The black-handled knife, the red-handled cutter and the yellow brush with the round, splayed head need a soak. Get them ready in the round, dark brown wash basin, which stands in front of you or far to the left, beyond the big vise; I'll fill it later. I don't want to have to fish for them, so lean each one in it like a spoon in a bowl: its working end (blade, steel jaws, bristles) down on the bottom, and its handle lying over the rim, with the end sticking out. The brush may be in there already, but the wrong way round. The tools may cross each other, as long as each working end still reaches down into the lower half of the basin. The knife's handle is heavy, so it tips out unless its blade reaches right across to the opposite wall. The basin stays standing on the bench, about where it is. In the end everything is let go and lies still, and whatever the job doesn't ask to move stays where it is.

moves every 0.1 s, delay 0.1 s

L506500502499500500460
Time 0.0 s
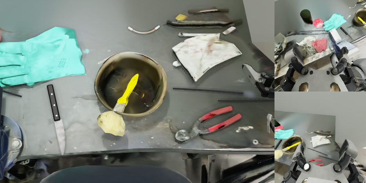C568 R583656334473525593596498528121e614695221 L387655299529560574593500464121e375666192

L511501503498500500460
L515502504498501501460
L515502504498501501460
L512502503498500501463
L511502503498500501478
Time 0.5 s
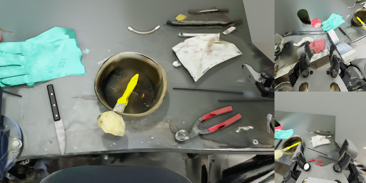C568 R583656334473525593596498528121e614695221 L392655301529563573593499464054e374664193

L513503503498500501492
L514504504
L514505504499501501500
L514505504498501501500
L514504503
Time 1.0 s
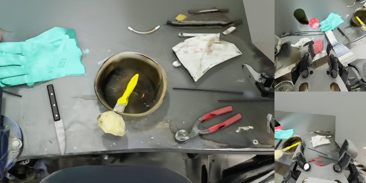C568 R583656334473525593596498528121e614695221 L399657303528565571593499464040e373661194

L514504503498500501500
L512504503e497490502
L512504503
L512505503498500500500
L513505504
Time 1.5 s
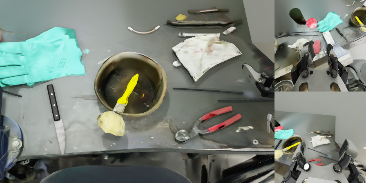C568 R583656334473525593596498528121e614695221 L405659305528566569593499464040e371657195

L514505504498501501500
L514506503
L514505503
L514506503498500500500
L512505503
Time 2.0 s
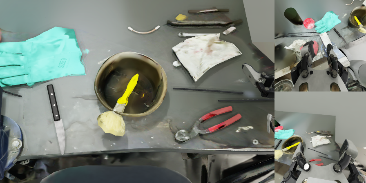C568 R583656334473525593596498528121e614695221 L412661307528568568593498464040e370654198

L512505503
L513505503498501501500
L514506503
L514505503
L513506503498500500500
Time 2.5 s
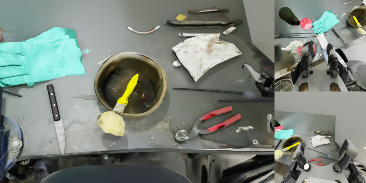C568 R583656334473525593596498528121e614695221 L418663309527570566593498463040e369649202

L513506503
L514506503
L512505502499501501500
L512505502
L513506503498500501500
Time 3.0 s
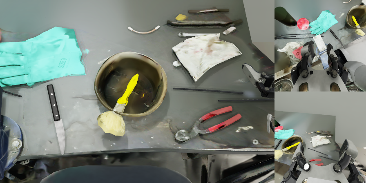C568 R583656334473525593596498528121e614695221 L425665310527571565593498463040e368644205

L514507503
L514506503
L513506503498501500500
L513506503
L512506504
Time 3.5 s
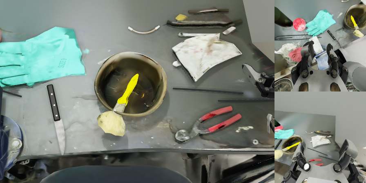C568 R583656334473525593596498528121e614695221 L432668312527573563593497463040e368638210

L511506502498500501500
L512506502
L512505504
L512506503498500500500
L513507503
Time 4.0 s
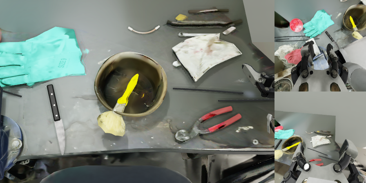C568 R583656334473525593596498528121e614695221 L438670314527574562593497463040e369632216

L513506504
L513507503498500501500
L513507503
L510505503
L510505503
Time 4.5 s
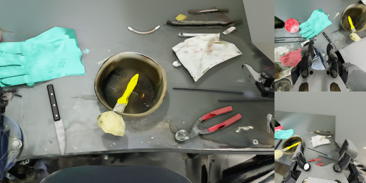C568 R583656334473525593596498528121e614695221 L444673316526576560593497463040e371626223

L512505504499500500500
L513506504
L512505504498500501500
L513506503
L513505505
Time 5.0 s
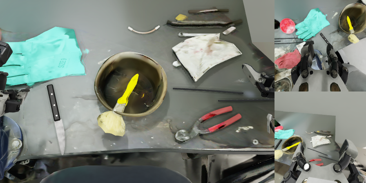C568 R583656334473525593596498528121e614695221 L451676317526577558593496463040e374621229

L513506504499501500500
L511504503
L510504503499500501500
L512505504
L513505504499500500500
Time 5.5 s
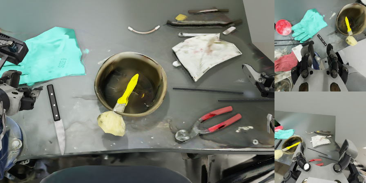C568 R583656334473525593596498528121e614695221 L457678319526578557593496463040e377618236

L513506504
L513506504498500500500
L513506503
L513505505
L511504503499500501500
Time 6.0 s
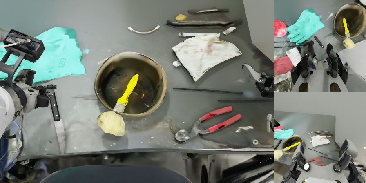C568 R583656334473525593596498528121e614695221 L463681321526579555593495463040e382616244

L511505503
L512505504
L513506504498500500500
L513506504
L513505504
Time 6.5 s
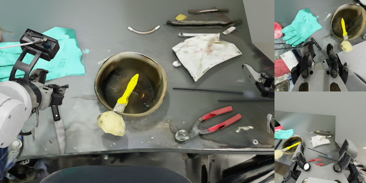C568 R583656334473525593596498528121e614695221 L470683323525581554593495463040e387614250

L514506503499500500500
L514506504
L511504504499500500500
L511504503e513492509
L512505504499500501500e515491510
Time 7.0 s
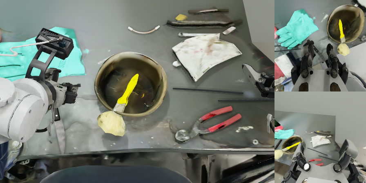C568 R583656334473525593596498528121e614695221 L476686325525581552593494463040e392614256

L512506504
L512506505499500500500
L513506504498500500500
L513505504
L514505504499500500500
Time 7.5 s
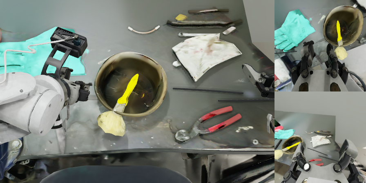C568 R583656334473525593596498528121e614695221 L482689327525583551593495463040e399612261

L511505503e514494507
L511505503499500500500e515493506
L511505505
L513506505499501501500
L513507503
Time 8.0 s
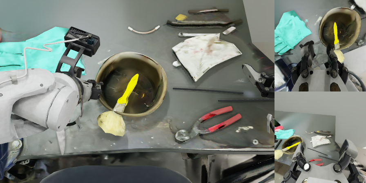C568 R583656334473525593596498528121e614695221 L488692328524584549593495463040e405611265

L513506503498500500500
L513506504
L513506504e517497507
L511505503499500500500e515495505
L510505504
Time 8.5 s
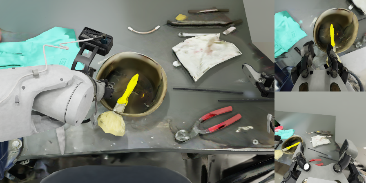C568 R583656334473525593596498528121e614695221 L495695330525585547593493463040e412612270

L511505505499500501500
L513507503498500500500
L514506504
L513507503498500500500
L513507503e518499505
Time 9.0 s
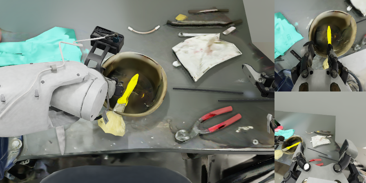C568 R583656334473525593596498528121e614695221 L501698332524586545593493463040e419613273

L513507504498500500500e518498504
L510505504
L509505504
L508506502499500501500
L508506502
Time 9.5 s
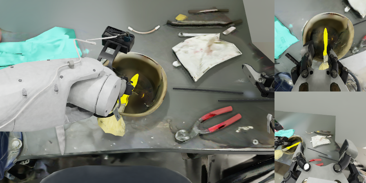C568 R583656334473525593596498528121e614695221 L506701333523587543593493463040e426613275

L508505502499500500500
L507505501
L506504501498500500500
L506504501
L505503502
